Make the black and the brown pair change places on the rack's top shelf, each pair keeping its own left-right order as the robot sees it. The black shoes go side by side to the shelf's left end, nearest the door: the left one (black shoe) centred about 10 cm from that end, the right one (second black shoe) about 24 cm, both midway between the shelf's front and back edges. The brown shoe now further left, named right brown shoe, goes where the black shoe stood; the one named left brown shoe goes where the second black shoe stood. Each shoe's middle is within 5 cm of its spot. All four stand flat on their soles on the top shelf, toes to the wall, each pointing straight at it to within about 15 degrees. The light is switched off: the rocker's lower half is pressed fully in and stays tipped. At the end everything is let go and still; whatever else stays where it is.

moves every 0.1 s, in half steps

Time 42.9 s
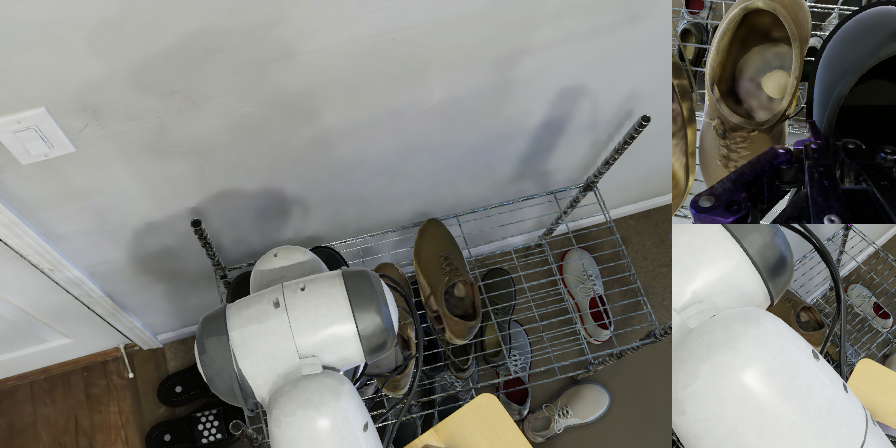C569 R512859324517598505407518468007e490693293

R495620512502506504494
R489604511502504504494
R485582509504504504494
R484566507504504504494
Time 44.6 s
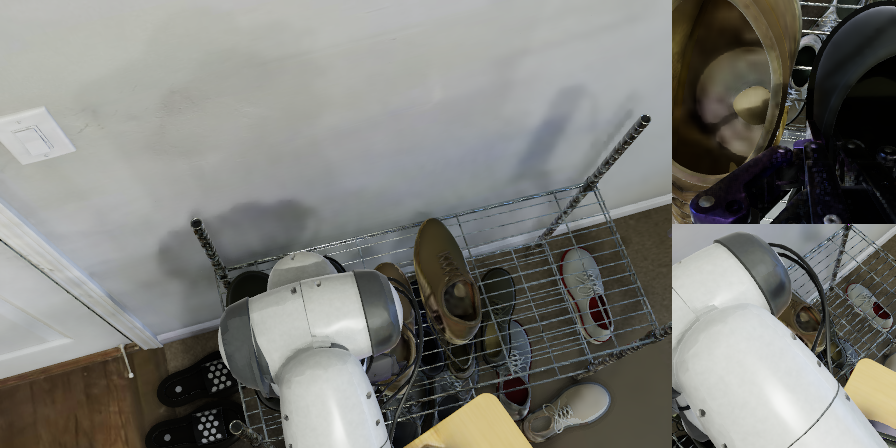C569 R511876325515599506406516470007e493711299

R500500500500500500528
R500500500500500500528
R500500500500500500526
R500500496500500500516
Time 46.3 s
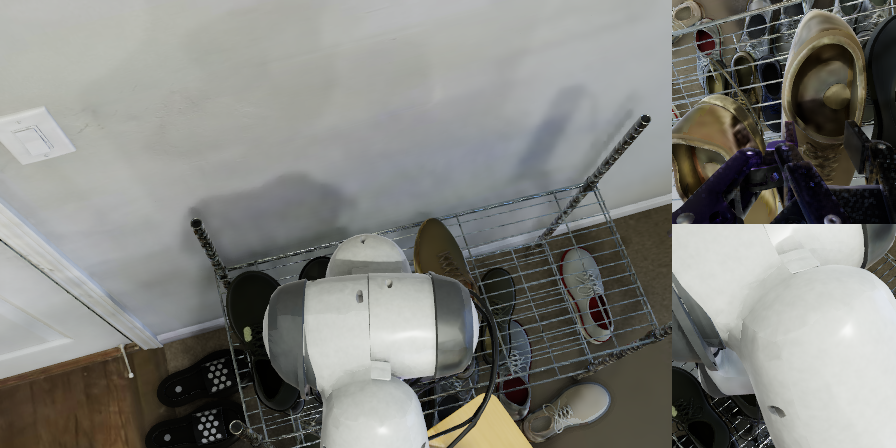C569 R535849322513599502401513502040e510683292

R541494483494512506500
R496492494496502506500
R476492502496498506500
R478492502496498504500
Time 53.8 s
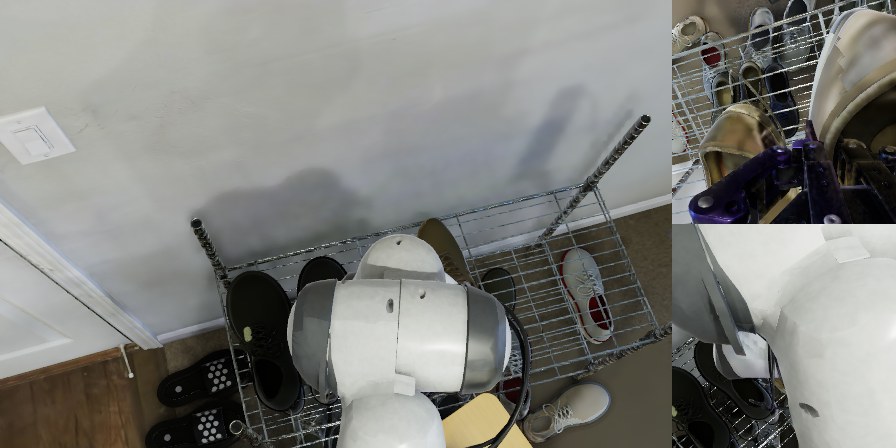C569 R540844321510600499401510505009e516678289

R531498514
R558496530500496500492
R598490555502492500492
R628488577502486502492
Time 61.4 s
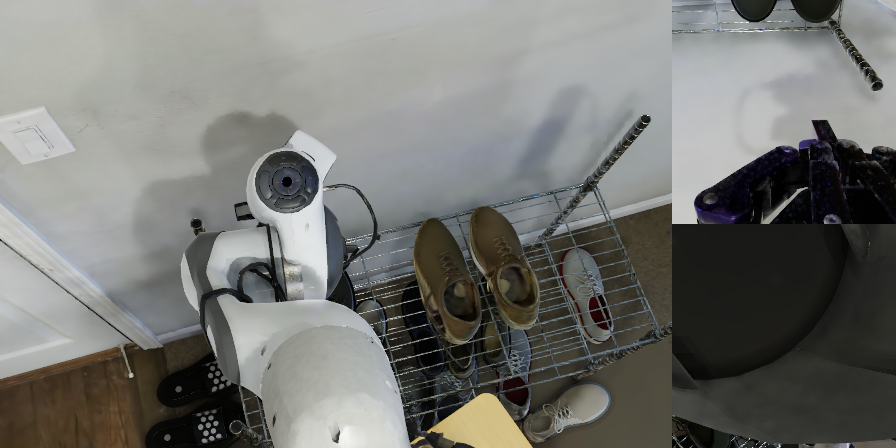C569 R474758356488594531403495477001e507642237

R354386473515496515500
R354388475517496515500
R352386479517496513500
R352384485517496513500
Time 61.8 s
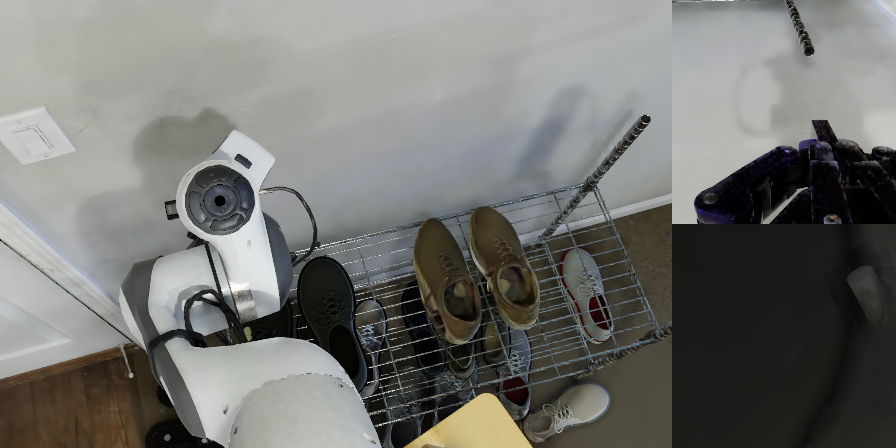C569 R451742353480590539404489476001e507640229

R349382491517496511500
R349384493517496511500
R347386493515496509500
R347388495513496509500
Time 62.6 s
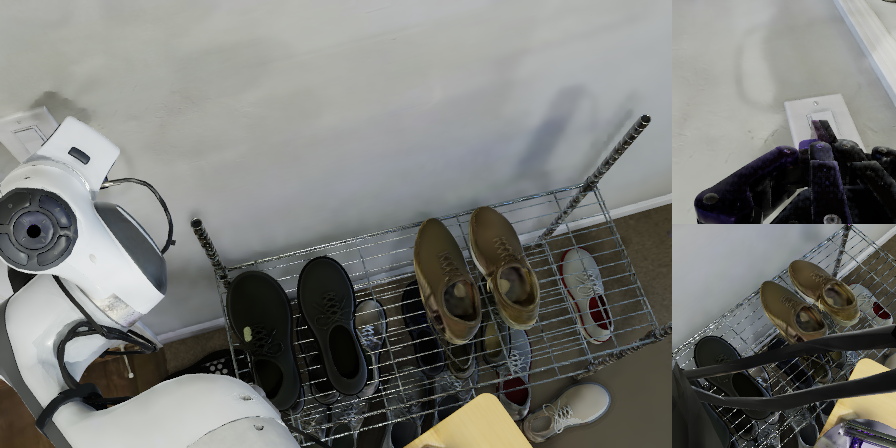C569 R410710348469580551406482472001e504640226

R441476522
R471494520
R485500517
R489500511
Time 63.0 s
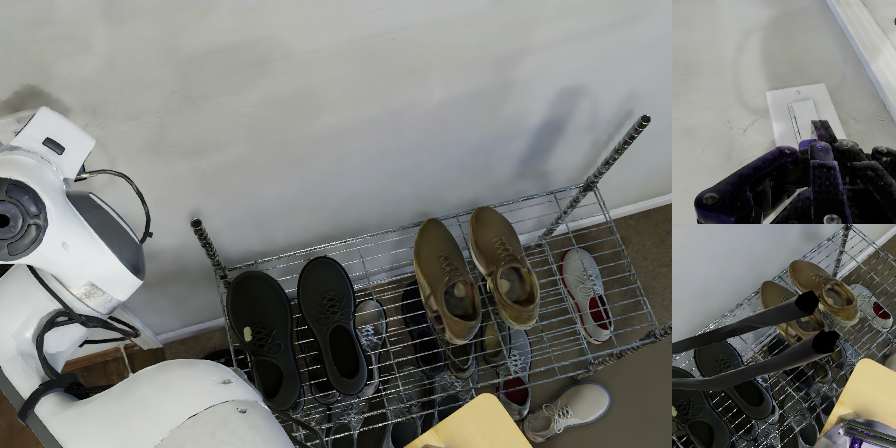C569 R404708350469580551406481472001e501641229

R491498509
R490496507
R492498505
R494500502
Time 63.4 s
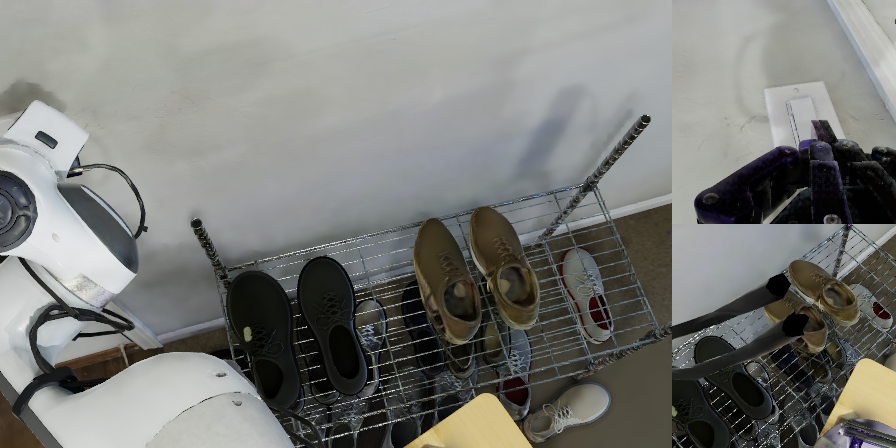C569 R403707351470581551406482472001e500641231

hold
hold
hold
hold
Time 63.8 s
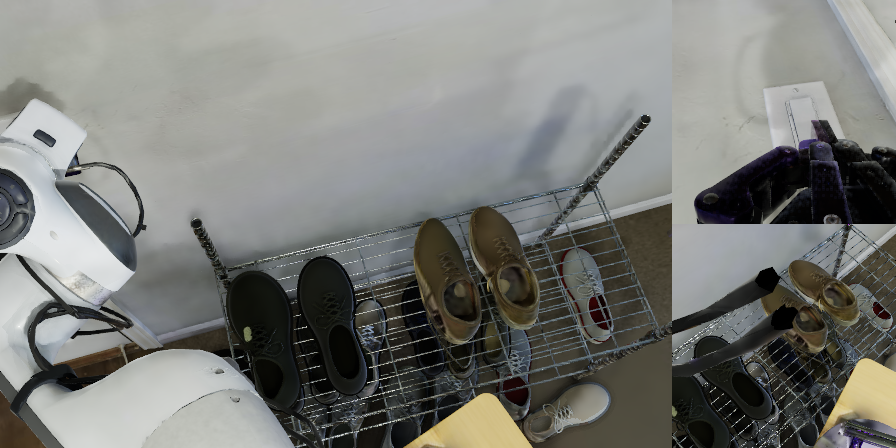C569 R403708351470581551406483472001e500641231

hold
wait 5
R496522506
R491544513
R485562519
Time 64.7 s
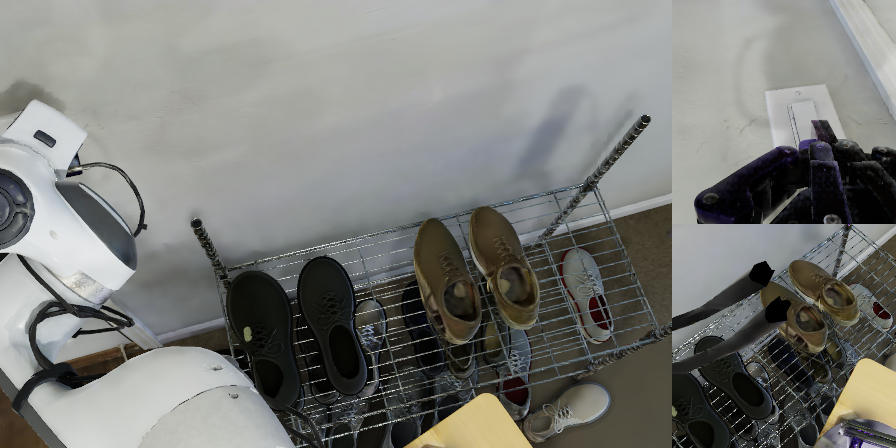C569 R402710352471581550406484471001e499642233

R482572523
R480572524
R480566522
R481556519500502506500
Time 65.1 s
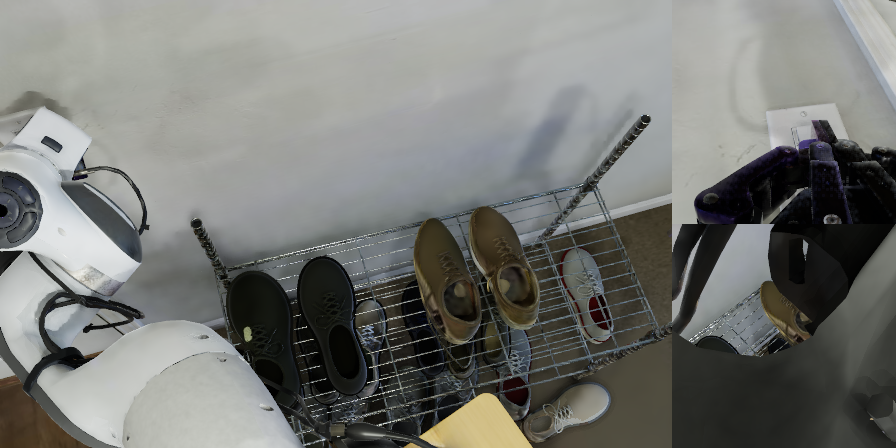C569 R400720355471582550406485471001e497643238

R481550519500502506500
R483538521502502506500
R482528525
R484518527
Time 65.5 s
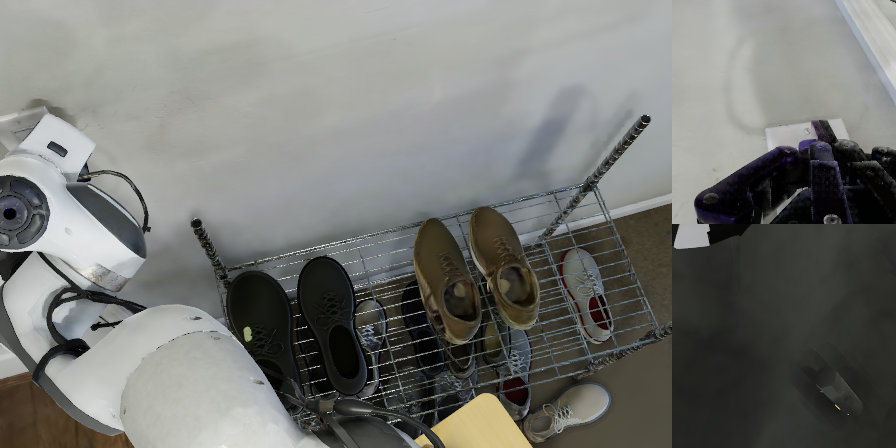C569 R399726357471582550406484471001e495645242

R484508531
R484502531
R484500529
R486500527
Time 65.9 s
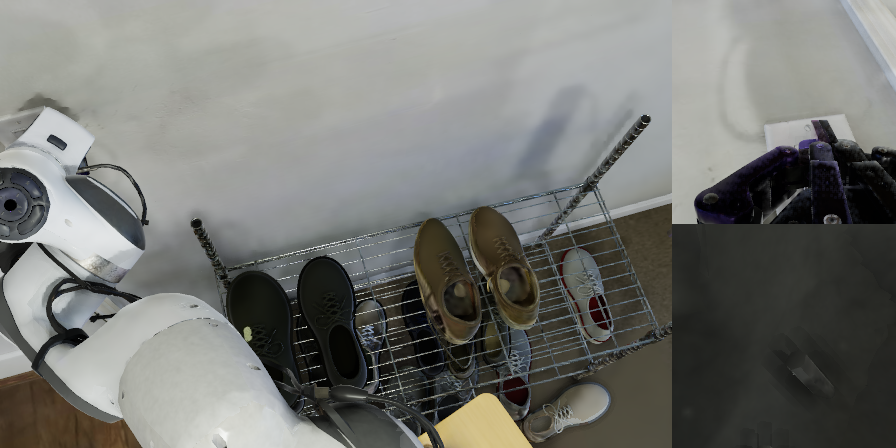C569 R398727360471581550406484471001e494646245

R488502525
R490502523
R490502523
R490502523
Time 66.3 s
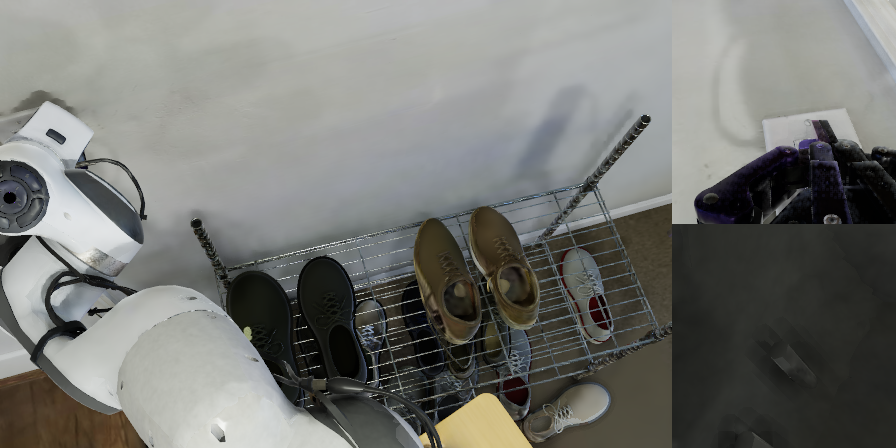C569 R397727362470581550406483472001e493646247

R490502523
R491502519
R493502515
R495502512
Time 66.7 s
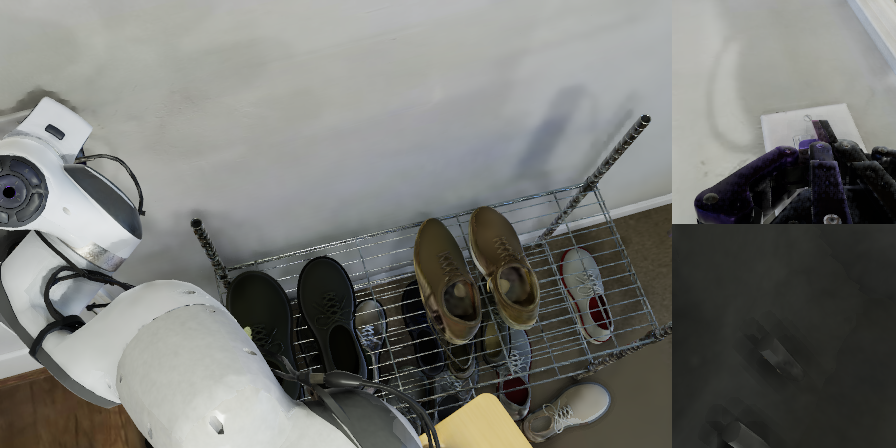C569 R396727363470581551406483472001e493647248

R497502510
R497502508
R496502506
R496500504
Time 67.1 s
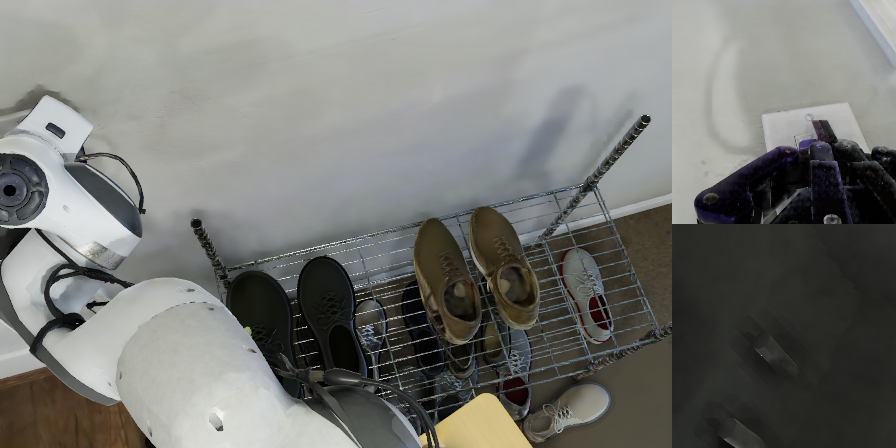C569 R396727364470581551406483472001e492647248

R496500504
R496500504
R496500504
R496500504
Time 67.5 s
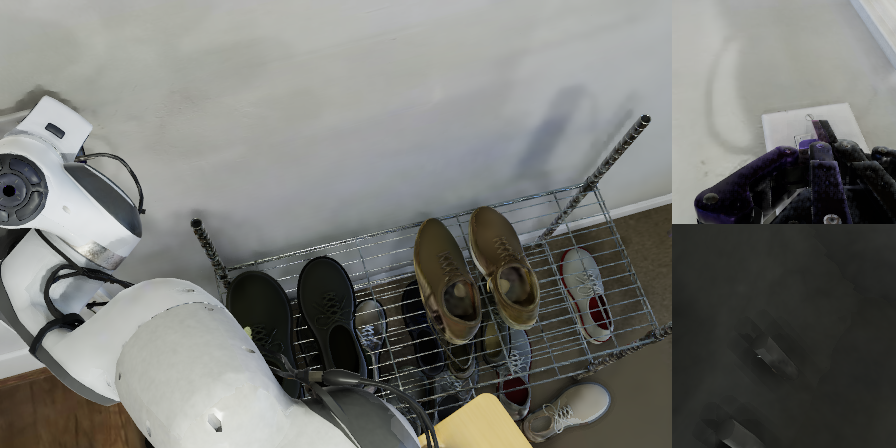C569 R396727364470581551406483472001e492647248

R496500504
R496500504
R496500504
R496500504
R496500504
R501498486
R508498467
R518478443500498502540
R532456419500500500540
R547428404498500500540
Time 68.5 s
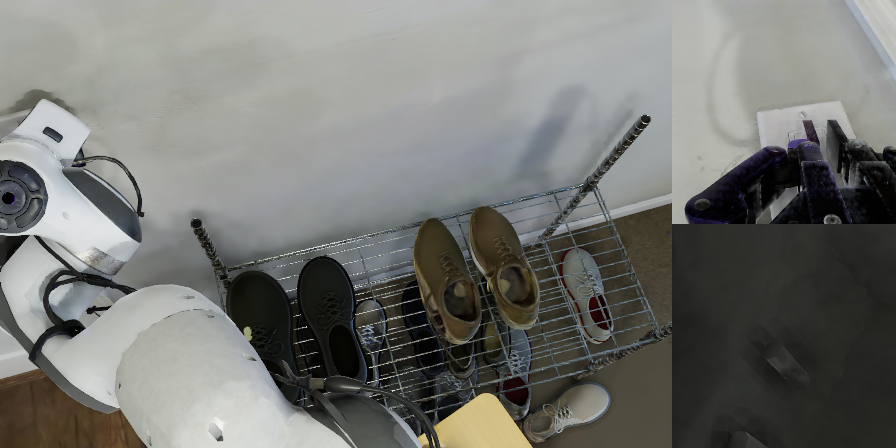C569 R396724362469580552406482471019e494646245

R556408394498502500540
R560412393496500498540
R561424397494500496540
R550458416494500494540
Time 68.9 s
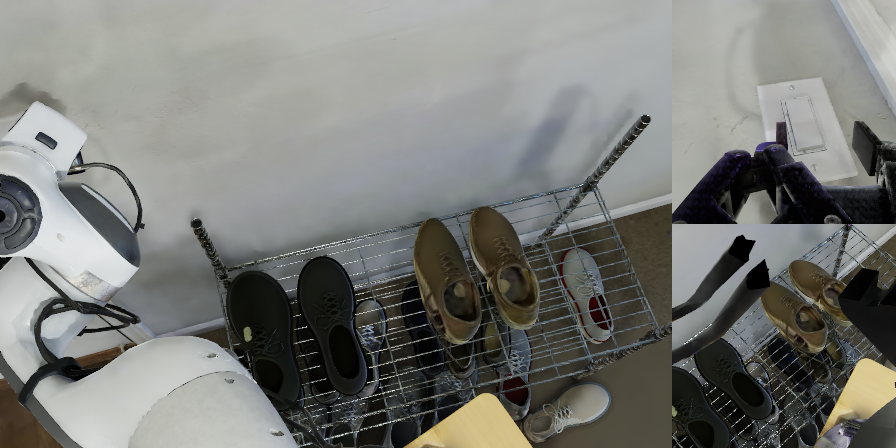C569 R400710354468578553406481471052e499642234

R537488435494500494536
R528510450494500496527
R521520458492500497518
R519518462492500497508
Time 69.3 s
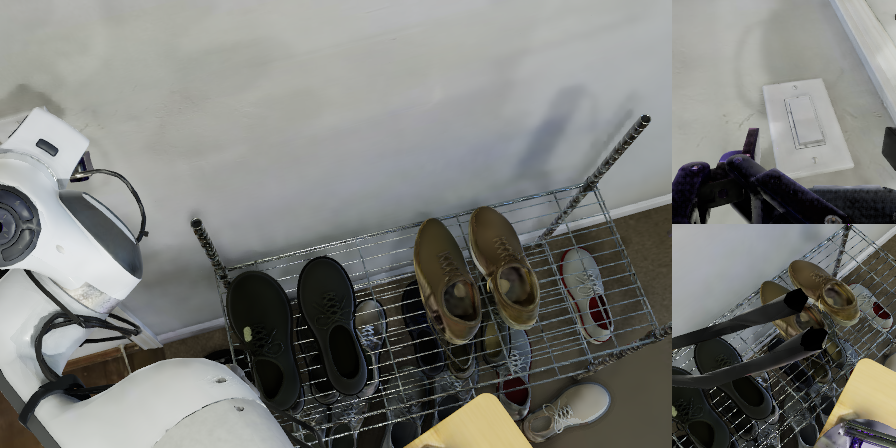C569 R403707350469579553406482471088e501641229

R517514463492500499500
R514508467
R510502473
R507498483
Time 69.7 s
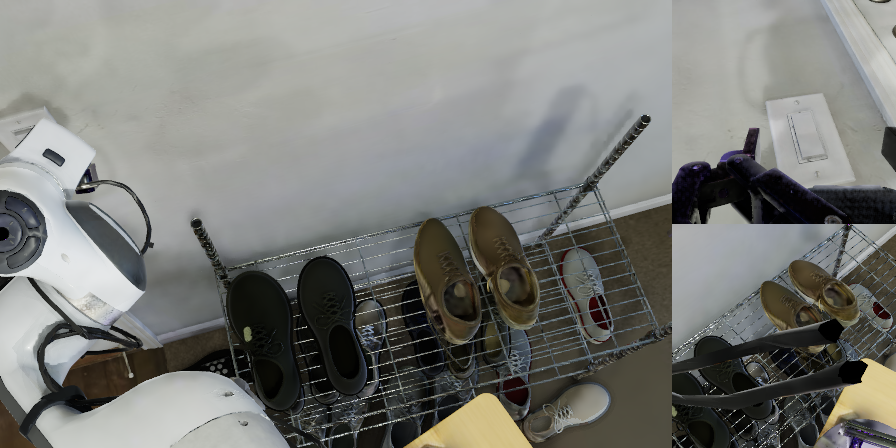C569 R405709346469581551406482472088e502641227

R503498492
hold
R498502506
R499502508
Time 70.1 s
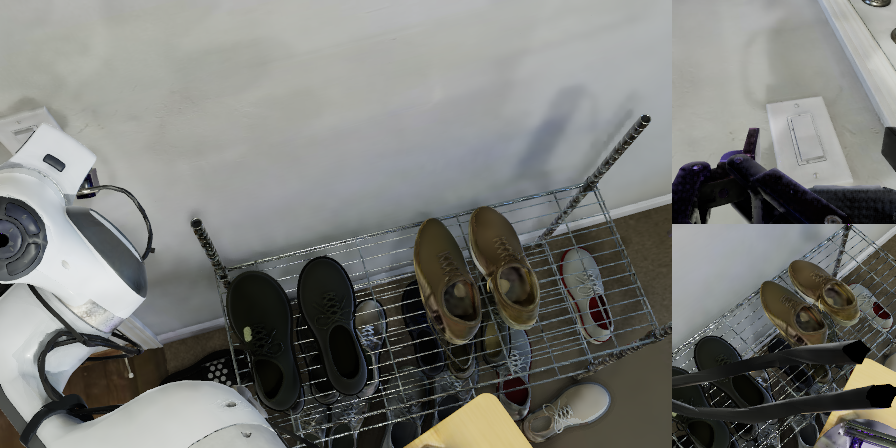C569 R405708345470581550406482472088e503640226

R499502508
R499502508
R497502508
R496502506
R494502506
R494500504
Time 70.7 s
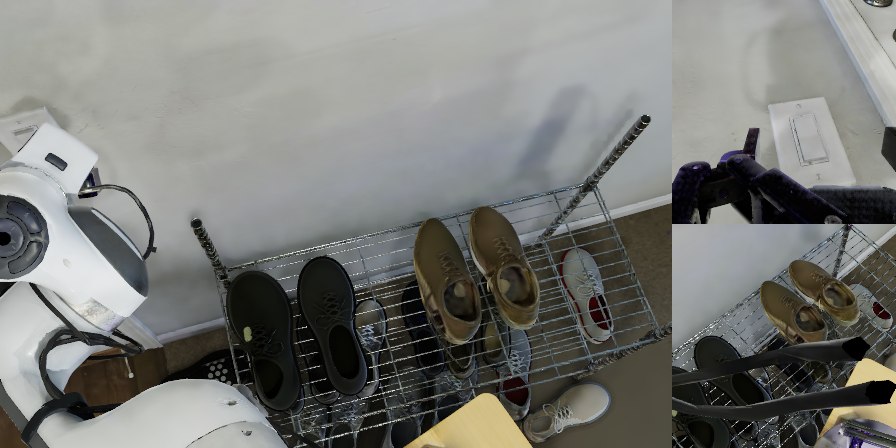C569 R406709345470581550406482472088e503640226

R494498504
R494496504
R494496504
R496496504
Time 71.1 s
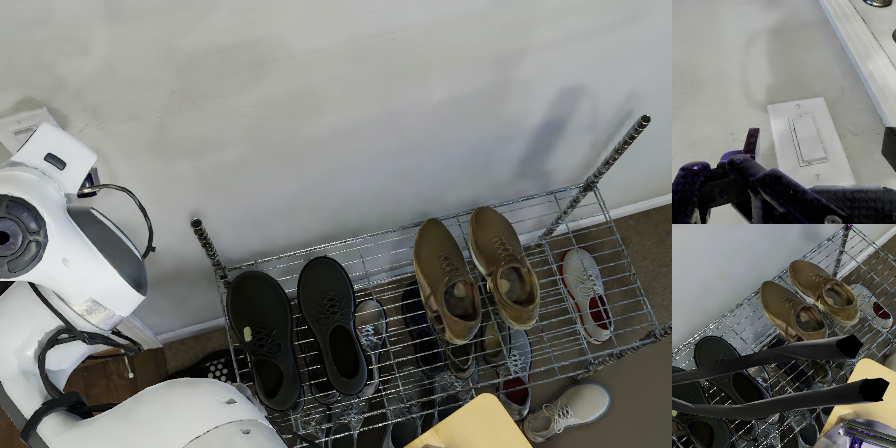C569 R405709345470581550406482472088e503640226

R496498504
R498498504
hold
hold
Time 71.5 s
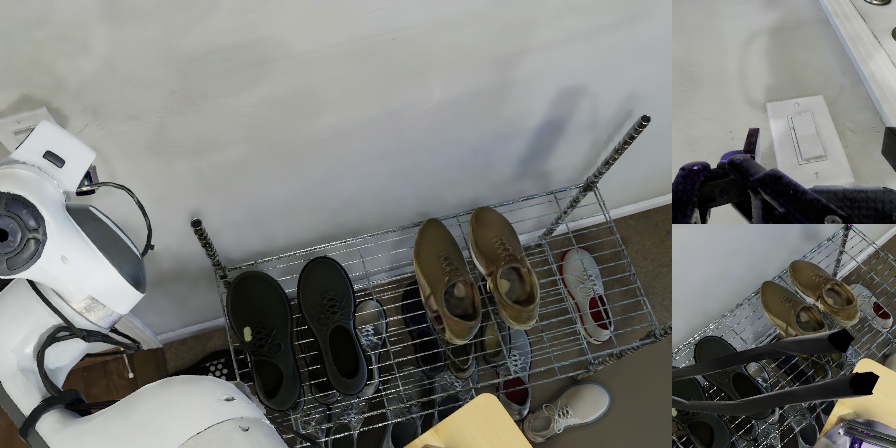C569 R405709346469581550406482472088e503641227

hold
hold
hold
hold
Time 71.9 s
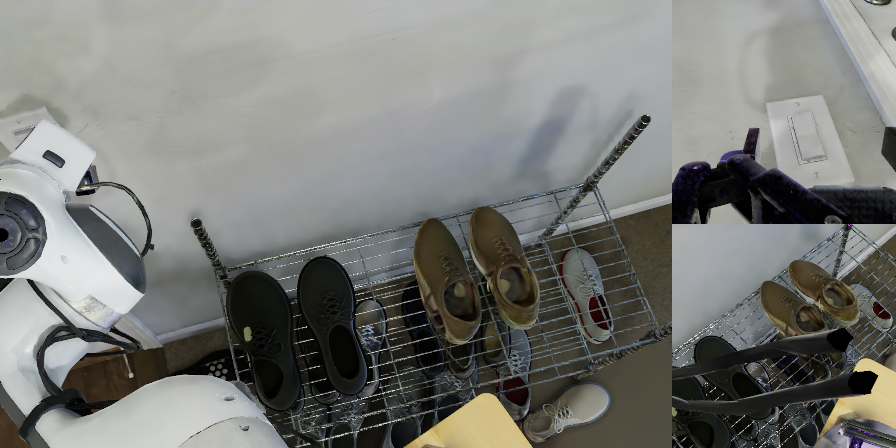C569 R405709346469581550406482472088e502641227

hold
hold
hold
hold
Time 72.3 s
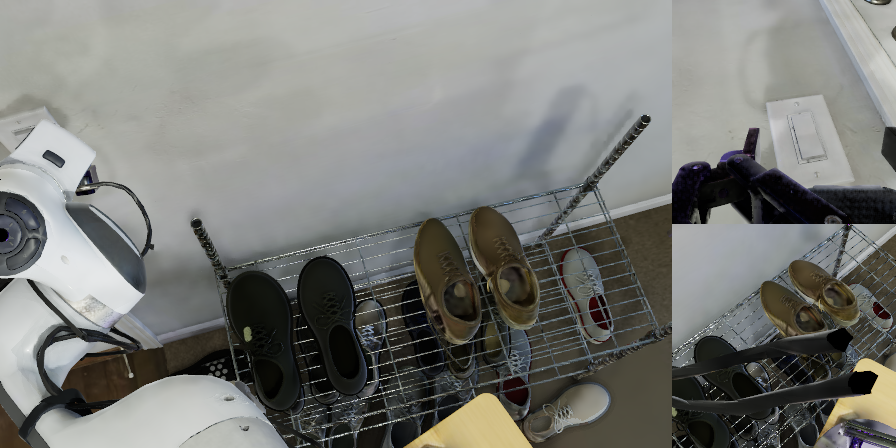C569 R405709346469581550406482472088e502641227

hold
hold
hold
hold
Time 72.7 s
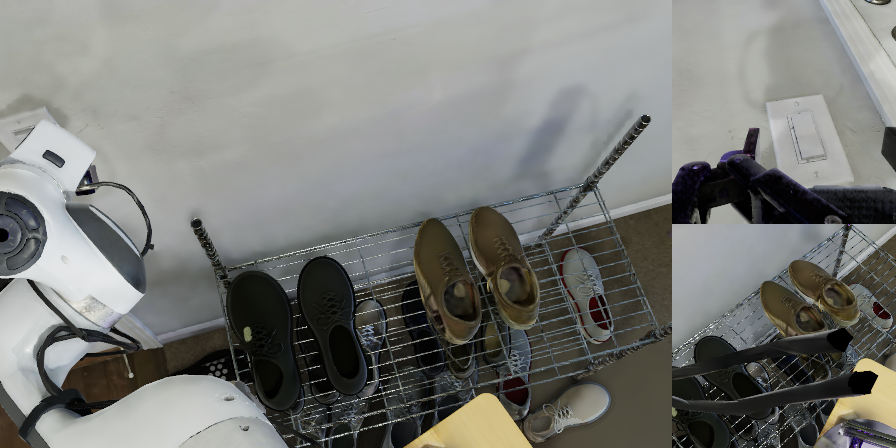C569 R405709346469581550406482472088e502641227

done
